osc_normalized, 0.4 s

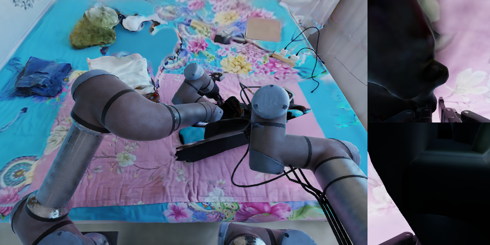R 397 -312 248, 39 -38 -84, 91 29 30, 9. L 681 -222 38, 18 -56 -81, 95 30 0, 13. Camera -5 -3 828, 57 -2 -82, -1 -100 1

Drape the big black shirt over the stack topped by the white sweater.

[0.000, 0.000, 0.000, 0.000, 0.000, 0.000, 1.00, 0.000, 0.000, 0.000, 0.000, 0.000, 0.000, 0.99]
